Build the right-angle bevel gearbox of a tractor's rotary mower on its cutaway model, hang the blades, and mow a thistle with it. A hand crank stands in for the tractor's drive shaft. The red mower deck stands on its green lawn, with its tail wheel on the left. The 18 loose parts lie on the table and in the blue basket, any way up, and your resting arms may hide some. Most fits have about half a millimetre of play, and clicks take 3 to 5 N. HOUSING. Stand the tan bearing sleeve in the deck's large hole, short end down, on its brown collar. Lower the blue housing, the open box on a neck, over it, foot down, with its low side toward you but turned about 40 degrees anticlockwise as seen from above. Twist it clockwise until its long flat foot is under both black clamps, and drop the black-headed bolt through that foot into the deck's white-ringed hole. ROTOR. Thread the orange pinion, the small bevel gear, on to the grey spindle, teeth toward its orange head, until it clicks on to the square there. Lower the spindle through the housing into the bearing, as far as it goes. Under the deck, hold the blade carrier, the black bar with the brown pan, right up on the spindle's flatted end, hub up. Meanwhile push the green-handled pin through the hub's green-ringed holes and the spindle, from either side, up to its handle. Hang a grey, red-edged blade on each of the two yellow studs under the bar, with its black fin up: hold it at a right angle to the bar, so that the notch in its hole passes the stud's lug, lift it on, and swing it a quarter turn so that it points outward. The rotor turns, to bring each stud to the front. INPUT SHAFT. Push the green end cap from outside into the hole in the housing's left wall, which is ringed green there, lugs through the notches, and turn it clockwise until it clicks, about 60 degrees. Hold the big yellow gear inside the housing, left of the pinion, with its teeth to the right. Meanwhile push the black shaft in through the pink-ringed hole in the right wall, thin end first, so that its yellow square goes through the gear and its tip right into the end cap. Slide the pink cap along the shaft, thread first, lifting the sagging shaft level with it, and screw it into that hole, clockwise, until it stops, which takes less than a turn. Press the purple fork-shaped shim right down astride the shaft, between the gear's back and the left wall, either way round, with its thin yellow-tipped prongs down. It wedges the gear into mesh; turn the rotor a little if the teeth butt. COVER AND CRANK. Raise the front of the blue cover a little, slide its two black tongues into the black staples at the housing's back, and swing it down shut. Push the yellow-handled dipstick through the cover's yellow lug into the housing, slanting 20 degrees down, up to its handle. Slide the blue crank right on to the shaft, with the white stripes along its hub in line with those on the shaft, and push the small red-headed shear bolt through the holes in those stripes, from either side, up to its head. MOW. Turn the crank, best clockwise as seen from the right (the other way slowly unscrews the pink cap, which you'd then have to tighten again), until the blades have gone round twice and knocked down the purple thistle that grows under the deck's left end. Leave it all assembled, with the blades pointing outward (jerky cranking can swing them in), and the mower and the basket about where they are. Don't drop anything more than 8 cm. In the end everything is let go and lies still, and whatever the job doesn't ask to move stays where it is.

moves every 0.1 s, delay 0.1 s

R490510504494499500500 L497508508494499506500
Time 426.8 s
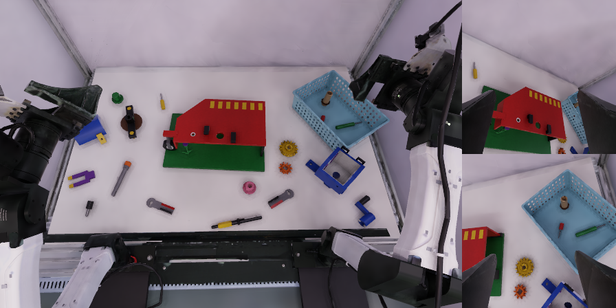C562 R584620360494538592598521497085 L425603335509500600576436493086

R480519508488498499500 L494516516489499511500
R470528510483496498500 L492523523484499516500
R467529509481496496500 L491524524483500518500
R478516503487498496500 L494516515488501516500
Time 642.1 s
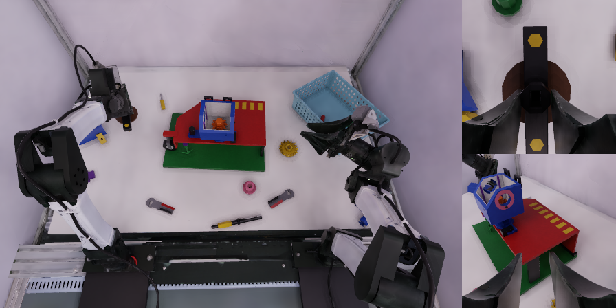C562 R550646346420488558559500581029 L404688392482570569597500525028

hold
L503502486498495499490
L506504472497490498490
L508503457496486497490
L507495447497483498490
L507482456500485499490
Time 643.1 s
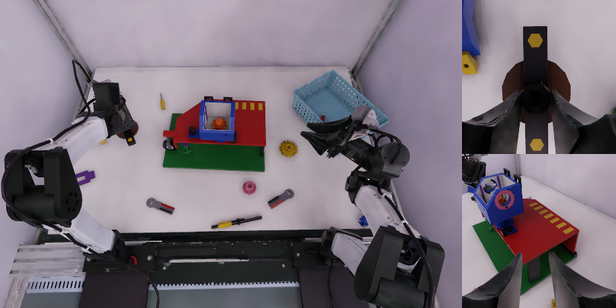C562 R550646346420488558559500581029 L408688372470573562588496547028

L500497456498486502490
L499499450498486503490
L499497448499486503490
L496498453500486504490
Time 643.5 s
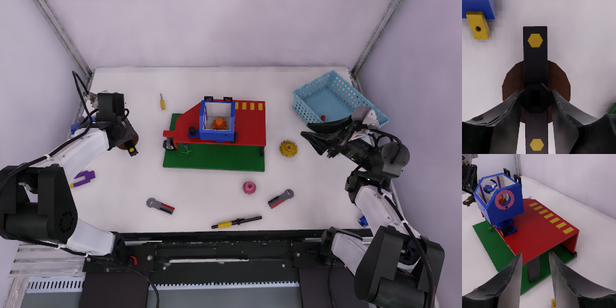C562 R550646346420488558559500581029 L409688362464573559583496556028

L494502456500487504490
L493511464498489504490
L494518471497492504490
L494515479497494504490
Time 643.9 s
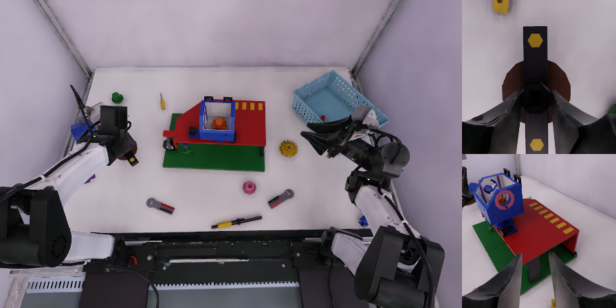C562 R550646346420488558559500581029 L409690353458572556577496564028

L496514485498496504490
L497511492500497504490
L497511494500498504490
L497513493499499504490
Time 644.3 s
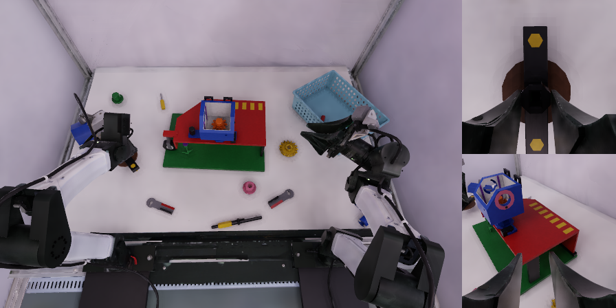C562 R550646346420488558559500581029 L408694351456572555575496566028

L497513493498499504490
L496514493498499504490
L497511493498499504490
L497511492497499504490
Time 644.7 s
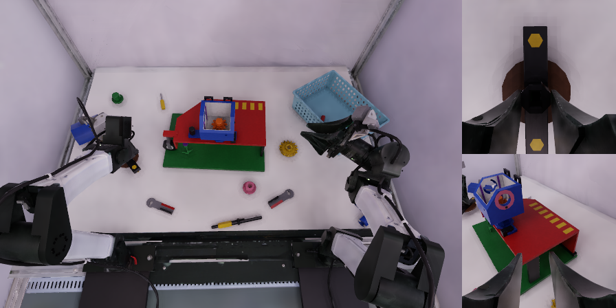C562 R550646346420488558559500581029 L408697351456571555575495566028

L496511492497499504490
L496509492497499504490
L496509491497499504490
L496506491497499504490
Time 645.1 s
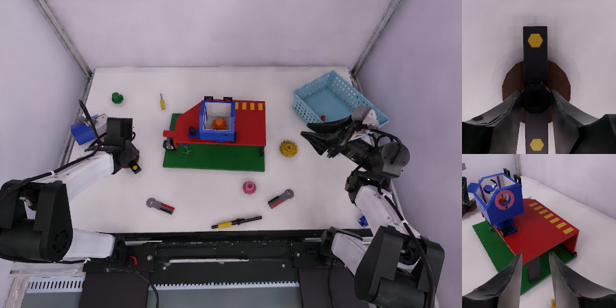C562 R550646346420488558559500581029 L408698352456571555575495566028

L496505491497499504490
L496505491497499504490
L496506490496499504490
L497505491496499503490
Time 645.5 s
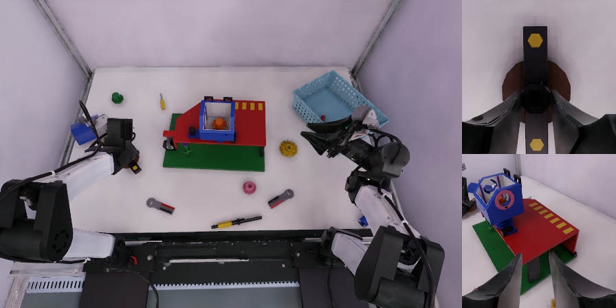C562 R550646346420488558559500581029 L408698351455571555575496566028

L498503494497500502490
L499502495
L499503495
L500503495
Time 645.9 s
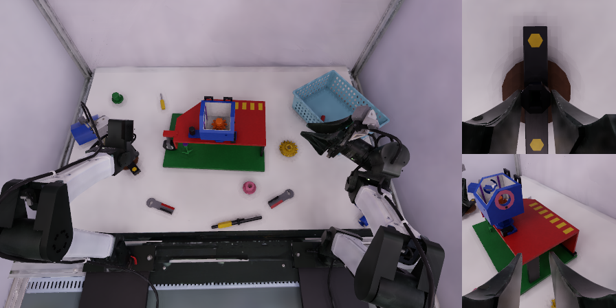C562 R550646346420488558559500581029 L408699350454570554575498566028

L500502496
L500501498
hold
hold
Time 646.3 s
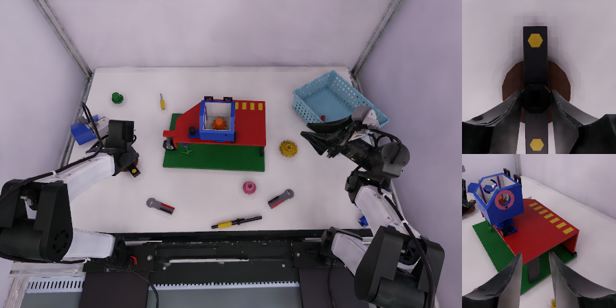C562 R550646346420488558559500581029 L407699349454571553575499566028

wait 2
L501499501501500500514
L501499501501500500514
L500499501500500500513
hold
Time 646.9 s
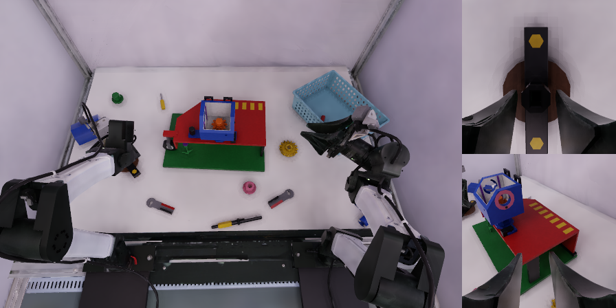C562 R550646346420488558559500581029 L407699349454571553575499567041

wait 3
L504493498
L506486495
L506486495
L503486498
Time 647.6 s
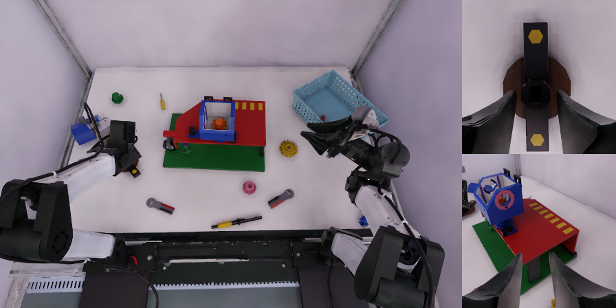C562 R550646346420488558559500581029 L409699347454572552576501565041

L500488502503498499500
L500491502
L500492503
L500491503502498499500
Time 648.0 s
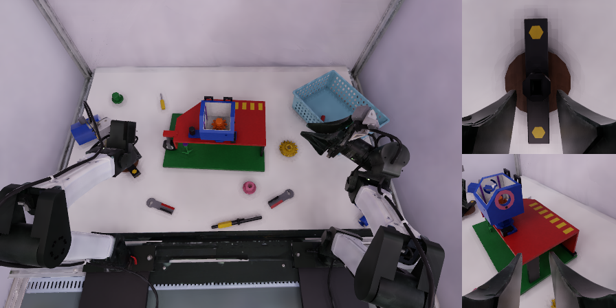C562 R550646346420488558559500581029 L409698347454572552576501565041

L500492503
L500493503
L500497501
hold
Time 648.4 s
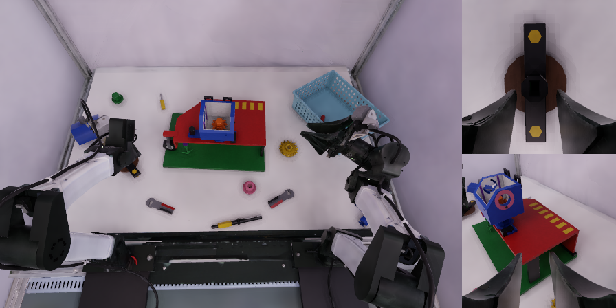C562 R550646346420488558559500581029 L409696348454571553575499566041

hold
hold
hold
R500493511496504505505 L504492497500503498500
R501486523492507509505 L507483492500506496500
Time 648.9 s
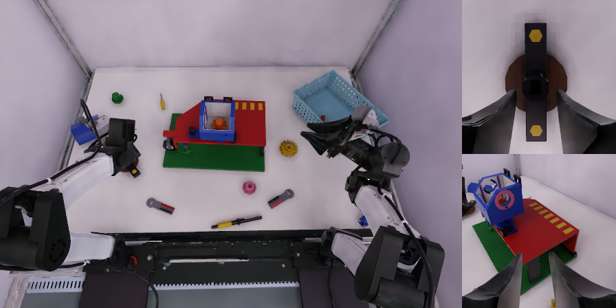C562 R550646346420488558559500581029 L409696348454572552575500566041

R505483536488513513500 L511477494505509490500
R508486544484517515500 L515476499509513485500
R512495547480521516500 L518478501511516482500
R514501548479523516500 L518482500510518482500
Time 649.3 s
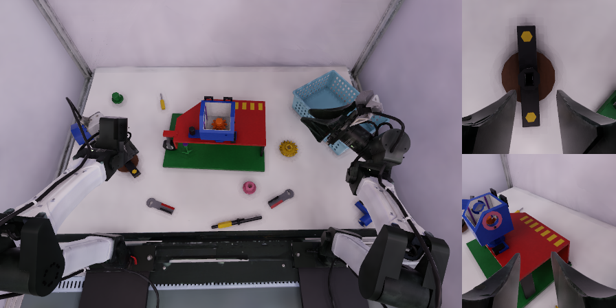C562 R551639356428485568567511573033 L411685348464569563578485561041

R515506547479524514500 L521483499511521483500
R516510545479525513500 L524480499513522484500
R517513542479525511500 L525477500515524486500
R517514538480525509500 L526474501517524488500
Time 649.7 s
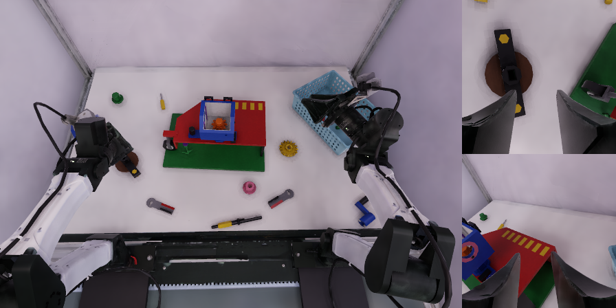C562 R554639369446491583578530554033 L415676347483563576582466547041

R518517534480525507500 L527473502518525491500
R518520531480524506500 L528473503519525493500
R518523526480524505500 L528474503520526495500
R518524523479524504500 L526473504520526497500
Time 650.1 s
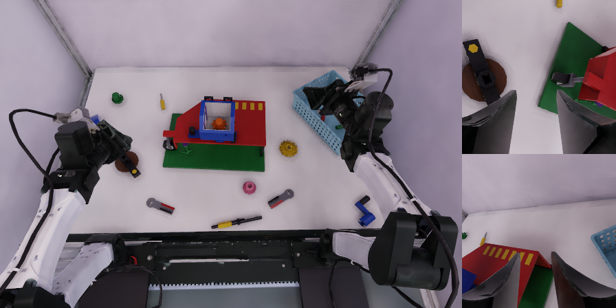C562 R558642379466504594586542530033 L420667347502549587585453525041

R518525518479524503500 L526474504521526499500
R518524515479524503500 L526474504522526501500
R520525511480524503500 L527476503523526504500
R520527507479523503500 L526477502524526505500
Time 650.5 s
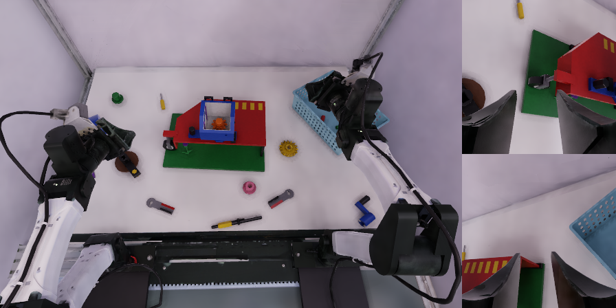C562 R563647384486522597589546502033 L425659348519533592586450501041

R521528503479523503500 L525477502525526507500
R521527500479523503500 L524477501526525508500
R521528496480523503500 L523478499526525509500
R521528493480523503500 L523479498527524510500
